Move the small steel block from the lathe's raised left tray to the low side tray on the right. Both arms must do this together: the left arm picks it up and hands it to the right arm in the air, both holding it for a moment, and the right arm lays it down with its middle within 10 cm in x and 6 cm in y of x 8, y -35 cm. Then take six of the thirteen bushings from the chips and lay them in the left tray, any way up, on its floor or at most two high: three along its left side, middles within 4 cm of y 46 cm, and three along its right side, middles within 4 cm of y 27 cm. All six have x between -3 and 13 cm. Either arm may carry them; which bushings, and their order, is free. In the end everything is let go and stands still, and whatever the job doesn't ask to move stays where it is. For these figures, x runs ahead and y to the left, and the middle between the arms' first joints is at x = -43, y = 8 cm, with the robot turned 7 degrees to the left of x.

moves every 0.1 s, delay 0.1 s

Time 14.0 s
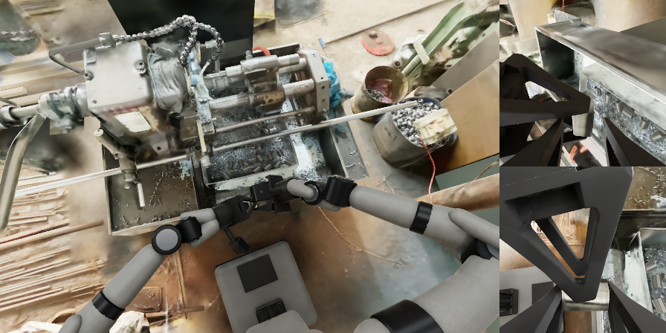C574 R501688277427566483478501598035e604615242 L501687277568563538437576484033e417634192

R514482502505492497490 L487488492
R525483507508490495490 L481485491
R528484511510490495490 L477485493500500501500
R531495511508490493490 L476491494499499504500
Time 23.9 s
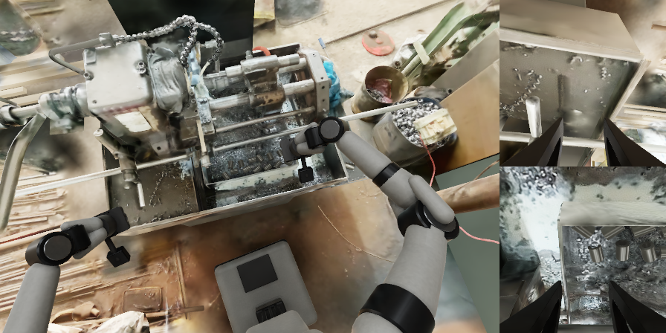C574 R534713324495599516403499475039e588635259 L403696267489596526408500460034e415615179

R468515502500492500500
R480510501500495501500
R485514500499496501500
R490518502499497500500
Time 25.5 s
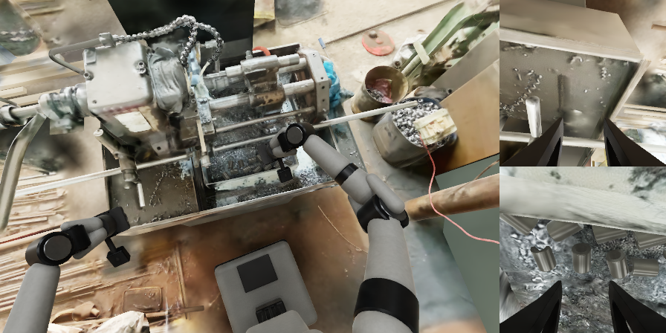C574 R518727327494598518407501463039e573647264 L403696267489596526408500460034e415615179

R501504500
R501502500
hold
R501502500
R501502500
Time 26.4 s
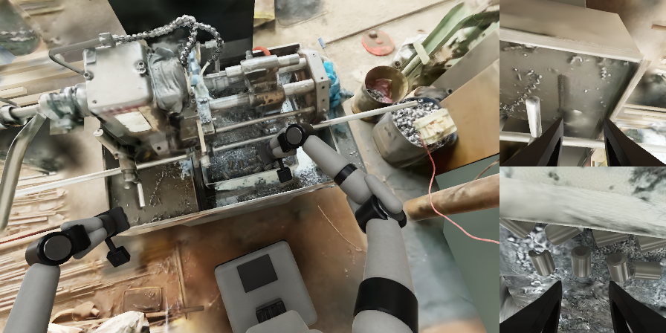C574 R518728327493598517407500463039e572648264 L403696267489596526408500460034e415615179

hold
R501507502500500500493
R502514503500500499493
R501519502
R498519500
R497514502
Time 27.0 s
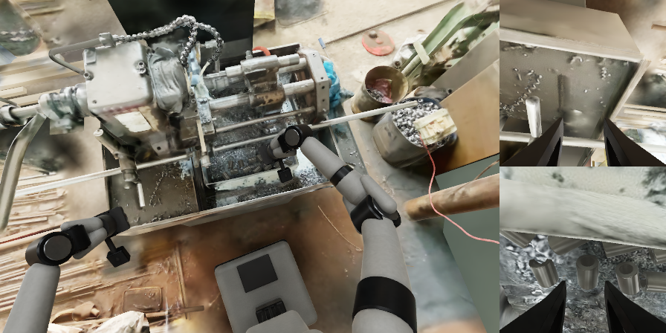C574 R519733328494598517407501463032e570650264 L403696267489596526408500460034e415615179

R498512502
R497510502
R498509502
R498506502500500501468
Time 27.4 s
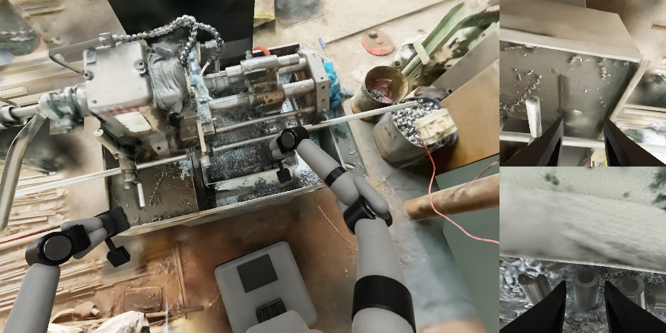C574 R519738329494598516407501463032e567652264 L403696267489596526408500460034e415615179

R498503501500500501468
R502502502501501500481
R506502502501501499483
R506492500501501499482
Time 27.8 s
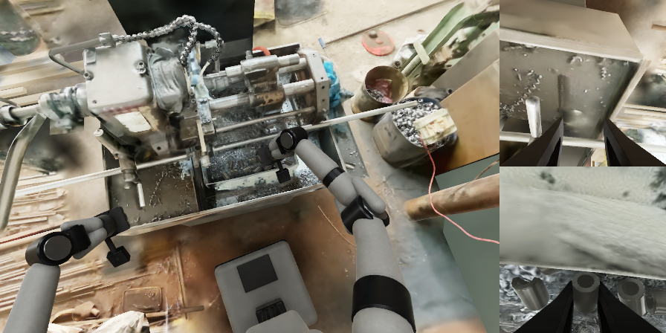C574 R518738329494598516407500463019e566652264 L403696267489596526408500460034e415615179

R506482498500501499482
R503473497
R498469496501499500490
R497476500
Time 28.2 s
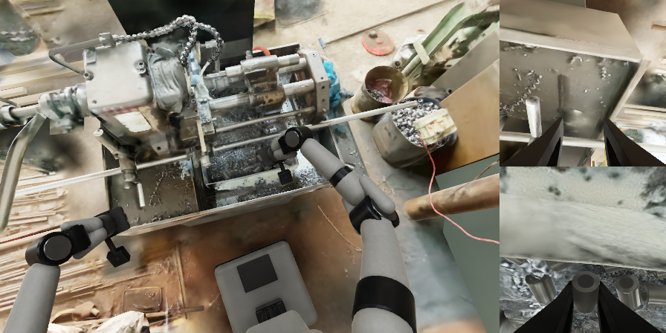C574 R519733326493599515407499464019e570650264 L403696267489596526408500460034e415615179

R502490503
R504500501
R503501500
R503501500
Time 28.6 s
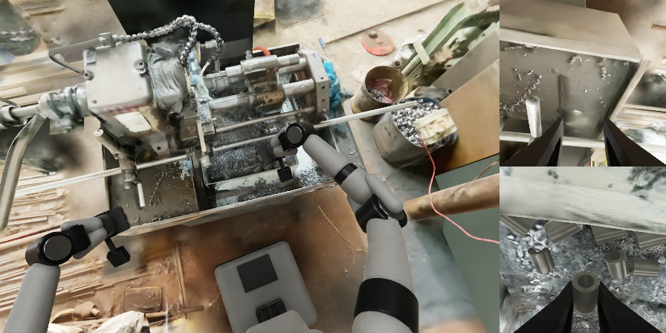C574 R518727328492598517407499463019e572647264 L403696267489596526408500460034e415615179

R502501500
R502500500
hold
hold
hold
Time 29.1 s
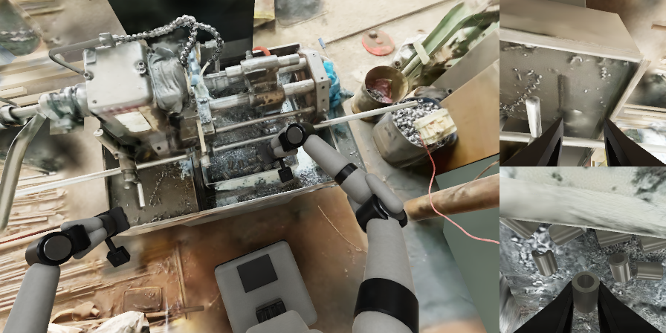C574 R519728327493598517407500463019e573647264 L403696267489596526408500460034e415615179

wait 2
R495489495
R491478490
R482476486501501501490
R476477489503503501490
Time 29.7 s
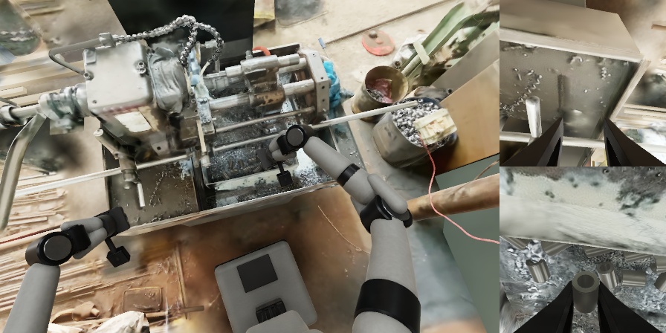C574 R517725322494599514407500463019e574645263 L403696267489596526408500460034e415615179

R471484485
R469489483
R478492490
R474490489501501502490
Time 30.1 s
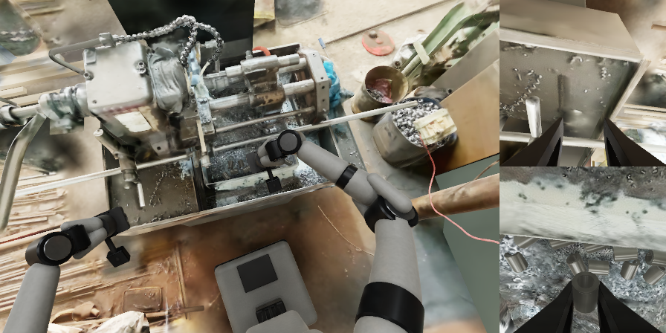C574 R508720317495599516406501465019e575642263 L403696267489596526408500460034e415615179

R472489485
R468487481
R466486481501501502490
R467487483
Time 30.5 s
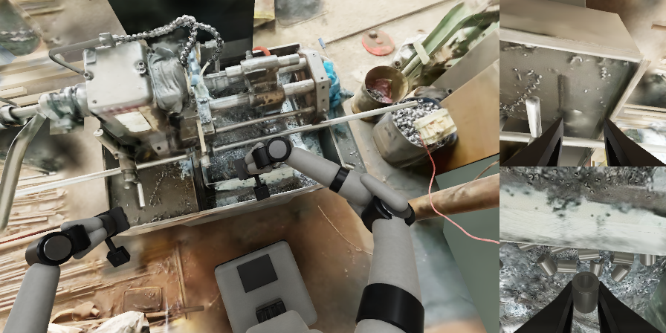C574 R498717310494598516406500467019e573642264 L403696267489596526408500460034e415615179

R467489481
R466490482501501501490
R465490482
R465490482501501501490
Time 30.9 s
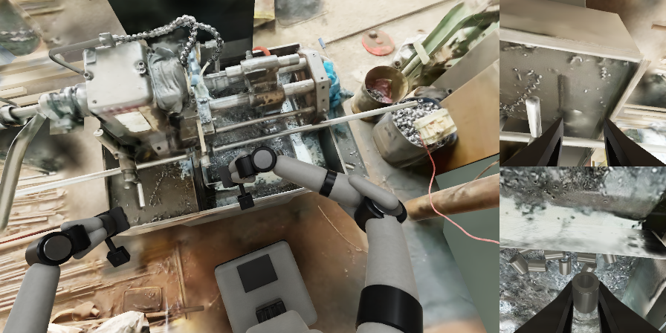C574 R487714303495598517405500469019e569643265 L403696267489596526408500460034e415615179

R465491482501501501490
R464492482501501501490
R464492482500501502490
R464494483500501502490
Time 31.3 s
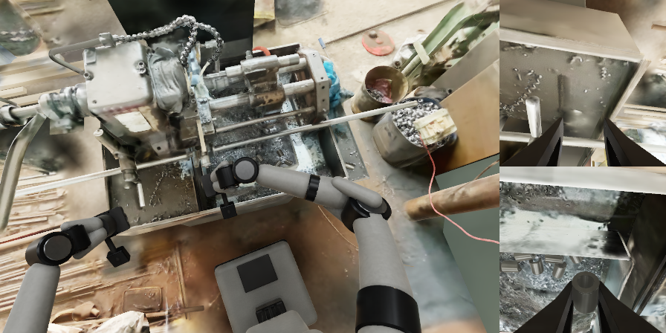C574 R474711296495598518404500471019e561644265 L403696267489596526408500460034e415615179

R465495485501502501490
R466497486e471496500
R465497486e470493500
R464495488501502501490
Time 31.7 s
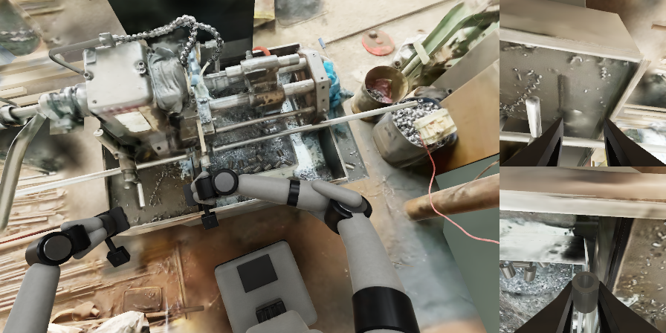C574 R462711290495598519404501472019e552645265 L403696267489596526408500460034e415615179

R463494487
R464497485501502501490
R465500486e468494494
R469508490e468495493
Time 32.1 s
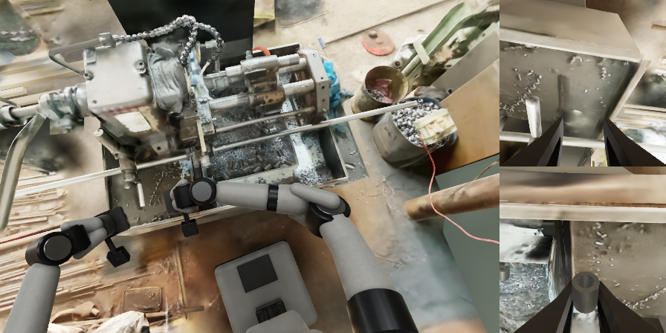C574 R449709284495598519403500475019e540645264 L403696267489596526408500460034e415615179

R472515494
R480516499
R489517501
R495513502500501502490
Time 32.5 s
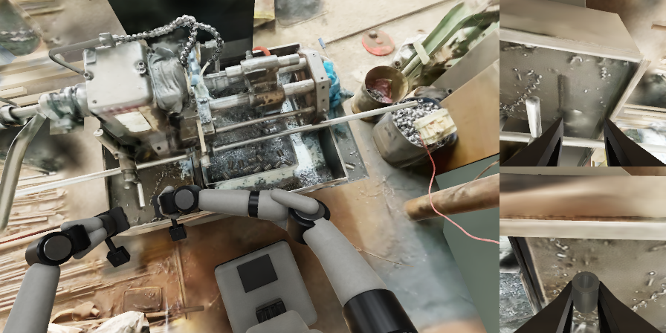C574 R440714283495598520403501475019e531645261 L403696267489596526408500460034e415615179

R498508502
R497503501500500501516
R497502502500500501516
R499502503500501501515
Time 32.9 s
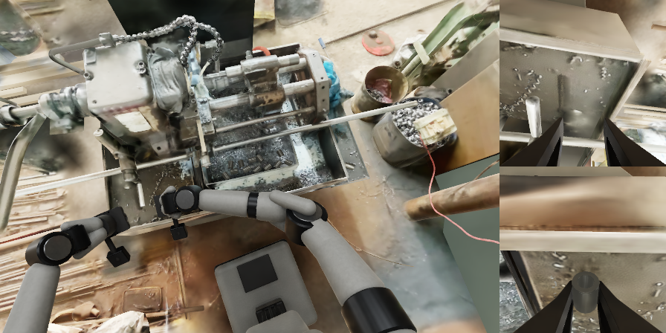C574 R441718283496598520403501476025e530646261 L403696267489596526408500460034e415615179

R501502504
R501493502
R500483499e504488504
R500474496e506483505
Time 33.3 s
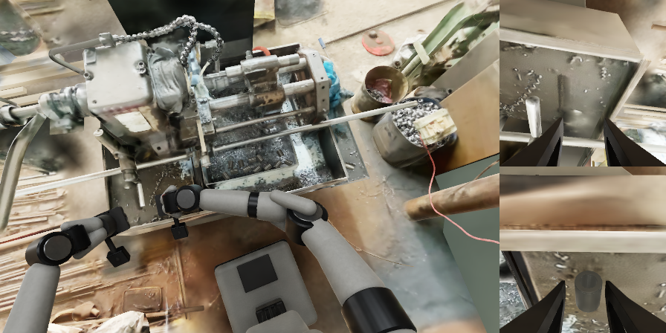C574 R441718283495598519403500476033e530646261 L403696267489596526408500460034e415615179

R499467497
R499478499
R501493502
R501499503
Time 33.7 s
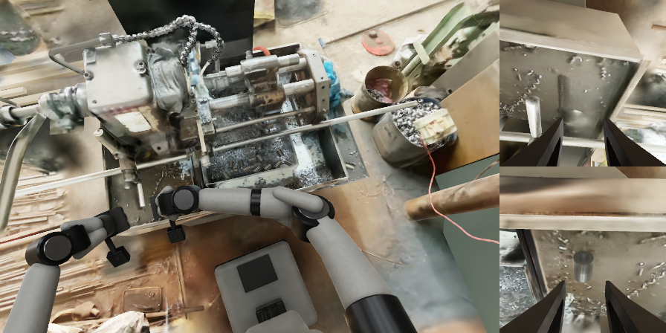C574 R441709281494598520403499475033e532641263 L403696267489596526408500460034e415615179

R501499503
hold
hold
hold
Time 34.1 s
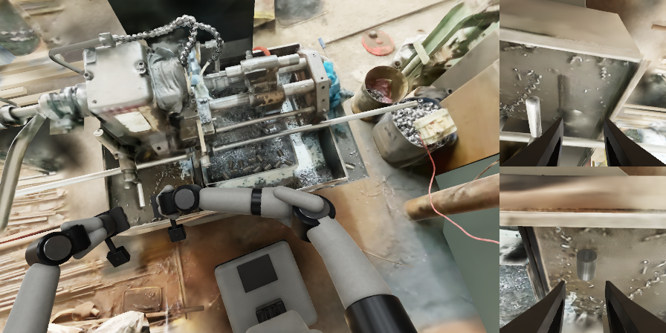C574 R441709282495598520403500476033e533641263 L403696267489596526408500460034e415616179

hold
hold
R511500504499499500500 L500503507500501500500
R524500508498498501500 L500506514500502500500
R533502513498498501500 L505508519500503500500
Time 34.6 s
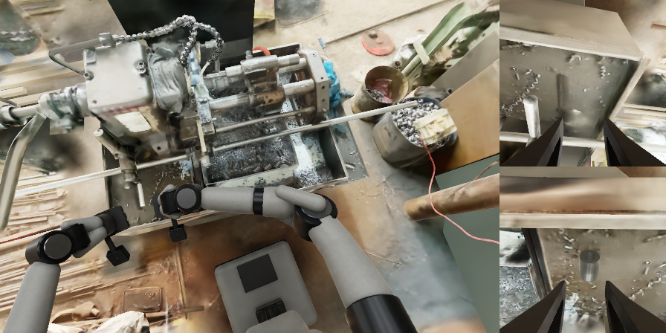C574 R444709282495598519403499476033e535641263 L402696269488596526408499460034e415616180

R535502515498497502500 L511508519500504500500
R532500512497496502516 L516506516501504499500
R532500511497496502516 L518504512501503499500
R531500513497497502510 L520502508500503500500
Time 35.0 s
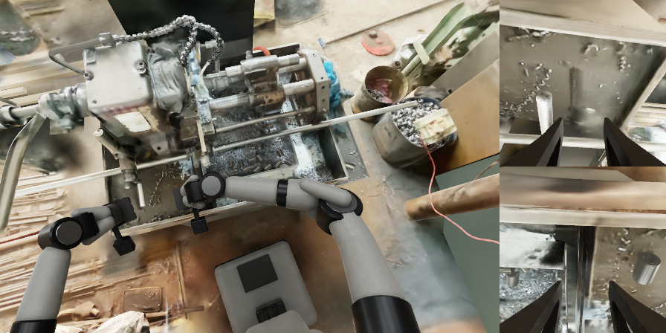C574 R456710286493599515404498473039e546639266 L405699274489596526407499464034e415620186

R531500512497497502500 L522501508
R531500514497497503500 L526500508500503499500
R530501514497496503500 L525498508501504500500
R530502516497496502500e518490499 L523497507501504500500
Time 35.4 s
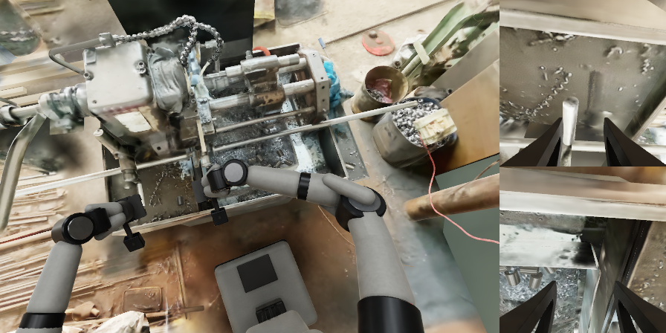C574 R470711292490599510405494468048e558637266 L412700277490596526406499466034e415621188

R529503517497497502500e515491499 L525497507501503500500
R529503521498497502500 L525498507501503500500
R530507522497497501500 L525499506501504500500
R528507524497497501500 L524500505501503500500
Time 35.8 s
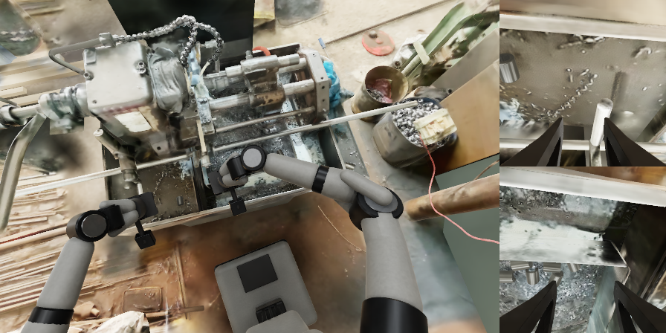C574 R481711298487599505407489464048e564634266 L421700279490596527405499470034e416622189

R526507523497497502500 L524501504500503500500
R525510522497497502500 L525501503500503500500
R525511524497497501500 L525501503501503500500
R521513522497497501500 L525502502501504499500
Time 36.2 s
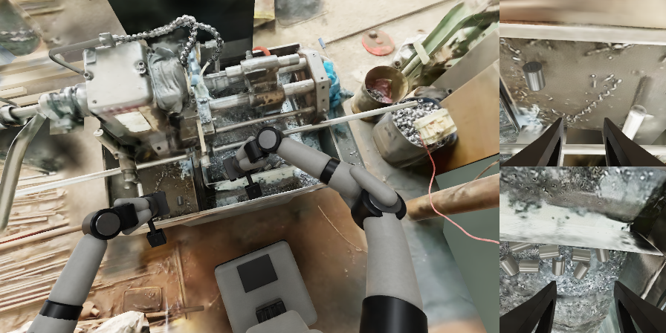C574 R491713309484599502409486461048e564635266 L429702280491596527404499472034e416623191

R514513516496497502500 L524503502501503499500
R507517509496497502500 L522505501500503500500
R504520506497497501500 L521506500500503500500
R501517501498498500500 L517505500
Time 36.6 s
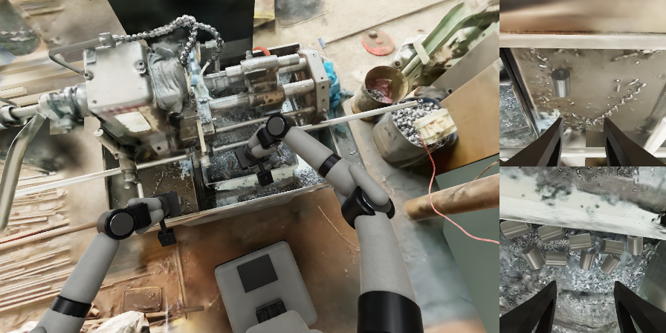C574 R498717317483599499410484459048e561639267 L436703281492596528403499476034e417624192

R498515497 L511506500
R497512498 L507507500
R499511499 L506507501
R499511497 L504506501
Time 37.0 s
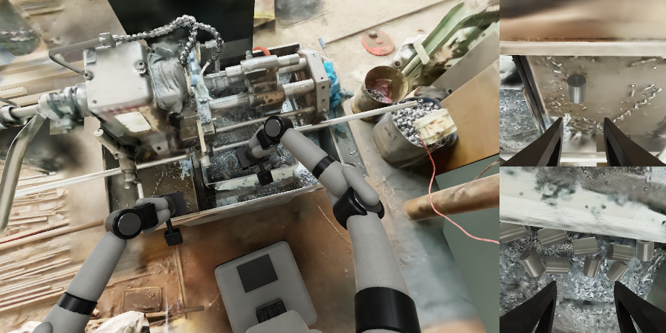C574 R498722318483599499411484458048e558642267 L440705281493596528403500477034e417625193

R499509497 L504505501
R499508497 L503505500
R499507497 L502506500
R499508497 L501506500
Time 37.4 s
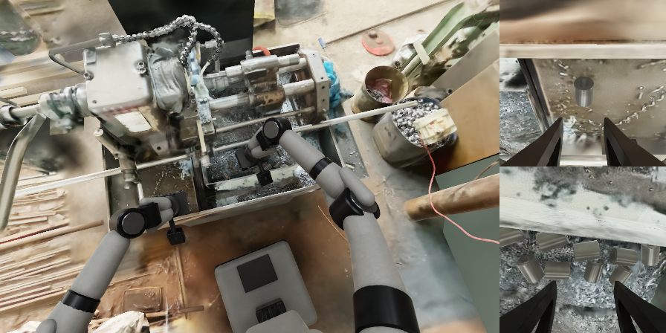C574 R498725318483599499411484458048e556644267 L441706282493596529403500478034e417626194

R499507497 L501505500
R500505496e495498500 L501503500
R500502496e496496500 L500502499
R501502498 L500502499
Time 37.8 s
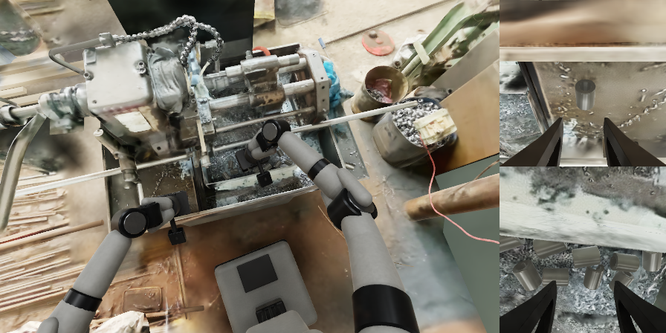C574 R498727317483599497411484458048e555645267 L442707282493596529403500478034e417627194

R498499501 L500502499
hold
hold
hold
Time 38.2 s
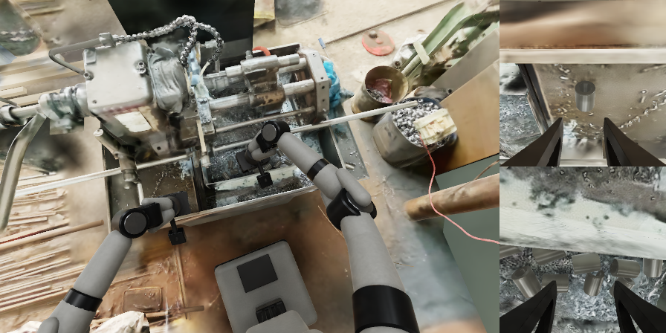C574 R498728317483598497411483458048e555644267 L442708282493596528403500478034e417627194

hold
hold
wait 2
R501507501502500501493 L499507501
R502513503504501502493 L499512503
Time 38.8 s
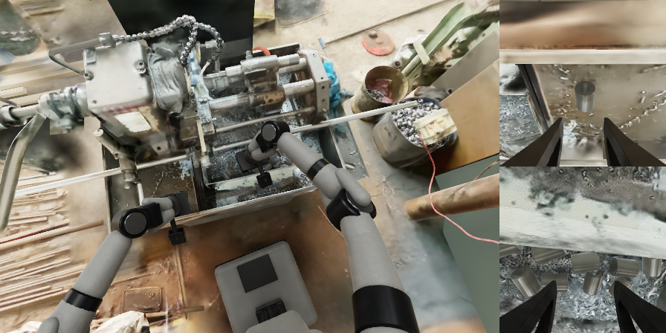C574 R497728317483598497411483458047e555645267 L441708282493596529403499478034e417627194

R497516501503501502495 L500517503
R497520496 L502516504
R495515496 L502514505
R493510498 L502513505
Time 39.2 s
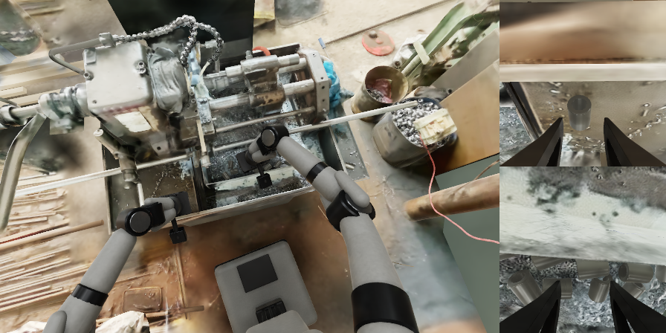C574 R497733318482598501411484458041e555647266 L440714283491596528403498477034e418631196

R496509500 L502510505
R498510500 L502508505
R498508498500500500460 L502504504500500498466
R498504499500500501460 L502502503500500499466
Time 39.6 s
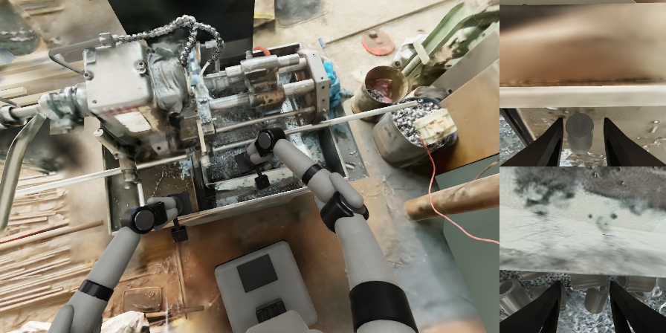C574 R496736318481598501411484457035e553649266 L441719284492596528403498478027e419634198

R502503501500500500473 L496502500500499500480
R505503501500501500473 L494502499500498500482
R506494500500501499473 L495492496500498500482
R507484499 L497482494500499500482
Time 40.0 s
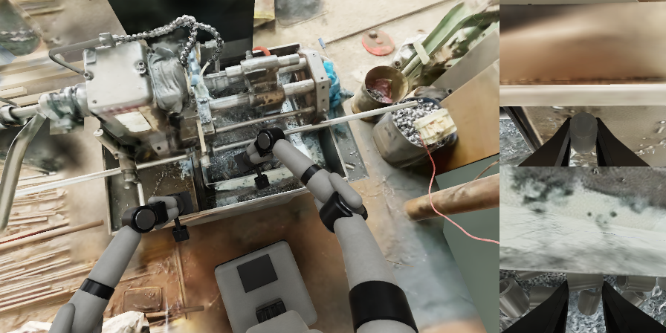C574 R495736319481598501411483457028e552649266 L441719284493596528402499478019e419634198

R506474500 L500471494
R503467502501499500490 L505463497502501500490
R502477503 L504474499
R503492500 L500488499
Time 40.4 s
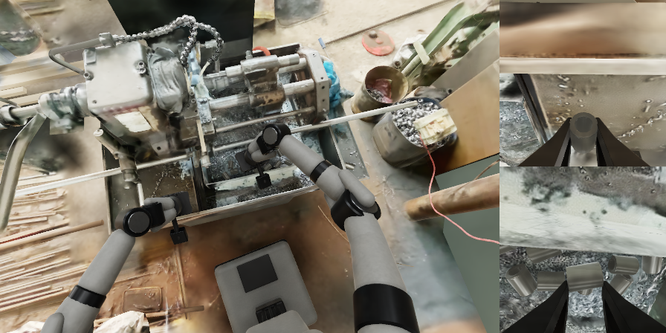C574 R496727318480598501411482458028e558645266 L442710282493596528403500477019e418628195

R503501498 L500497498
R502503496 L501498499
R501502497 L501497499
R501501497 L501497499
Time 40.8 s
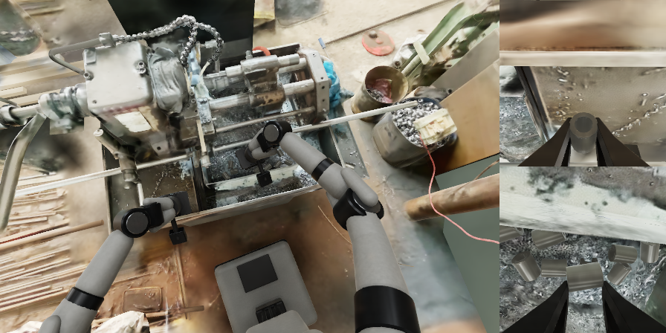C574 R497725319480598502411483458028e558643267 L441709282493596529403499477019e417627195

R501501497 L501497500
L501498501
L501498501
L501498501
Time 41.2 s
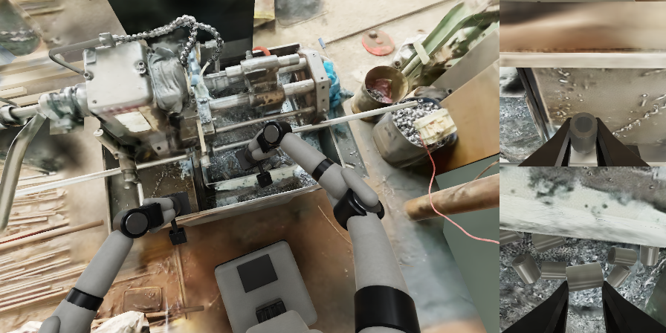C574 R497725318481598502411483457028e559643267 L442709282493596528403500477019e417627195

hold
hold
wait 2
R501488498 L490495499
R501475496 L480490499500498500490
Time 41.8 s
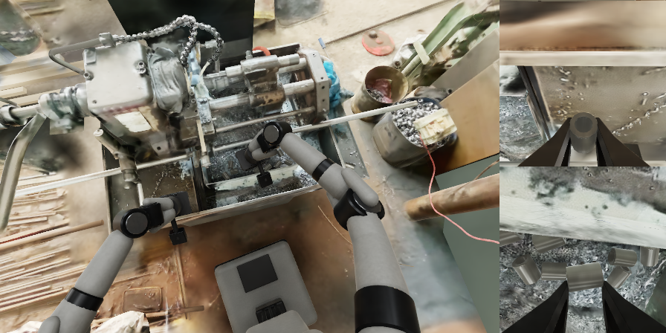C574 R497725317481598501411483457028e559643267 L442709281493596528403499478019e417626194

R496472492501502500490 L471487498501497500490
R489470492504504499490 L468484500501496500490
R483479484504504499490 L467487498501496500490
R480485480504503499490 L468489498501496500490
